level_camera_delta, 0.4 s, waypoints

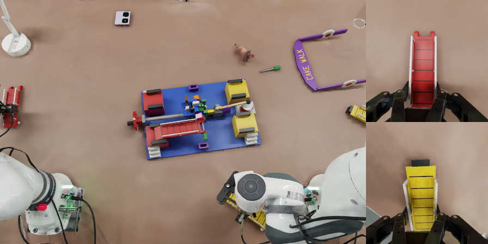R 238 995 30, 19 97 -13, 58 -1 81, 53. L -757 997 425, -3 96 26, 99 0 12, 52. Camera 1027, -1 94 35, 100 1 0

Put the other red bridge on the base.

R501475500500500500460 L512454506499503499460
